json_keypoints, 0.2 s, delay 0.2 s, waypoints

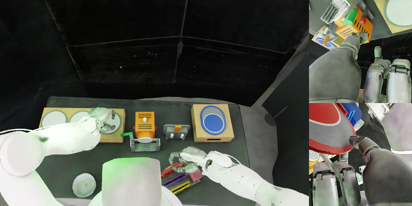R 285 -139 180, -28 67 -68, -92 -40 -1, 13, tips -44 -83 195, -42 -102 193, -26 -78 97, -6 -80 91, 13 -87 80. L 466 151 238, 12 -21 -97, 98 19 8, 29, tips -45 78 195, -45 115 195, -25 78 97, -4 81 92, 15 85 82. Camera 48 -43 1220, 48 0 -88, 4 -100 2
{"right": {"points": [319.0, -219.5, 261.8, 300.5, -132.1, 180.0, 270.2, -145.1, 179.6], "thumb": [-43.7, -83.5, 194.9], "index": [-41.9, -102.3, 193.4], "middle": [-25.6, -77.5, 96.6], "ring": [-5.6, -80.4, 90.5], "little": [12.9, -86.5, 80.4]}, "left": {"points": [451.9, 175.8, 354.2, 490.4, 155.5, 239.7, 442.3, 146.0, 235.8], "thumb": [-45.2, 77.5, 194.9], "index": [-44.8, 114.6, 195.0], "middle": [-24.7, 78.4, 97.3], "ring": [-3.8, 80.6, 92.5], "little": [14.8, 85.5, 81.8]}}

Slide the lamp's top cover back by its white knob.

{"right": {"points": [319.3, -219.3, 267.3, 306.9, -129.1, 185.7, 263.5, -148.0, 185.1], "thumb": [-45.3, -80.5, 196.2], "index": [-43.2, -106.1, 195.1]}, "left": {"points": [452.2, 176.3, 354.7, 492.1, 156.3, 240.3, 441.7, 146.3, 236.1], "thumb": [-44.7, 78.6, 194.5], "index": [-44.4, 113.2, 194.6]}}
